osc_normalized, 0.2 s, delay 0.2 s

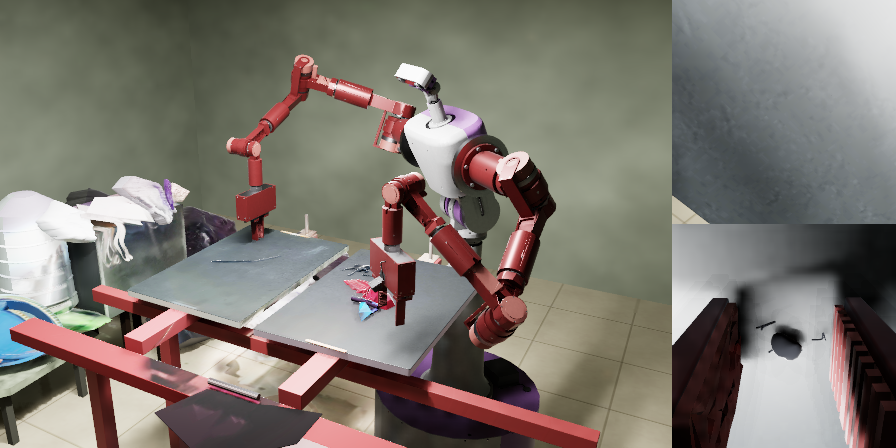R 519 -347 18, 0 0 -100, -77 -64 0, 22. L 372 407 78, -2 -1 -100, 0 -100 1, 92. Camera 973 1679 810, -32 -88 -34, -94 34 0

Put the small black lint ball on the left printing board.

[-0.002, 0.000, -0.009, 0.006, -0.003, 0.001, 1.00, 0.000, 0.000, 0.000, 0.000, 0.000, 0.000, -1.00]
